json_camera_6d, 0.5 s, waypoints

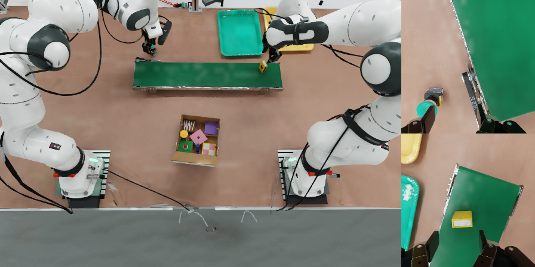R 325 -378 1133, -2 32 95, 31 90 -30, 60. L -256 -444 1198, -13 30 95, -30 90 -33, 62. Camera 1124, 1 -33 -95
{"right": {"position": [0.325, -0.378, 1.133], "rotation": [0.950, -0.288, 0.117, 0.311, 0.902, -0.299], "gripper": 0.060}, "left": {"position": [-0.256, -0.444, 1.198], "rotation": [0.943, 0.331, 0.028, -0.305, 0.895, -0.325], "gripper": 0.062}}

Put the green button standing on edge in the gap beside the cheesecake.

{"right": {"position": [0.325, -0.377, 1.133], "rotation": [0.950, -0.290, 0.115, 0.312, 0.901, -0.302], "gripper": 0.060}, "left": {"position": [-0.267, -0.490, 1.219], "rotation": [0.942, 0.329, -0.074, -0.335, 0.886, -0.320], "gripper": 0.062}}
